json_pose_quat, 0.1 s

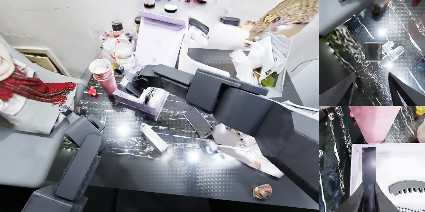R 610 157 81, 20 55 -81, 93 -38 -2, 14. L 411 296 84, 29 32 -90, 75 -66 0, 54. Base. Camera 219 25 614, 50 0 -87, -1 -100 0
{"right": {"position": [0.610, 0.157, 0.081], "rotation": [0.180, -0.792, -0.528, -0.249], "gripper": 0.014}, "left": {"position": [0.411, 0.296, 0.084], "rotation": [0.090, -0.888, -0.403, -0.202], "gripper": 0.054}, "base": [0.000, 0.000, 0.000]}

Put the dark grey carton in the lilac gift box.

{"right": {"position": [0.615, 0.149, 0.059], "rotation": [0.173, -0.794, -0.530, -0.244], "gripper": 0.009}, "left": {"position": [0.411, 0.297, 0.084], "gripper": 0.055}}
